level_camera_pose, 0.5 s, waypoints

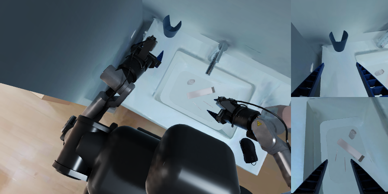R 326 1029 76, -48 81 34, 57 -1 82, 59. L 38 919 328, 49 53 69, 82 0 -58, 80. Camera 1173, 0 99 12, 100 0 0
R582757269452581534557499582059 L510730332549553569582500442080

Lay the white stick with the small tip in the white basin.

R582757269452581534557499582060
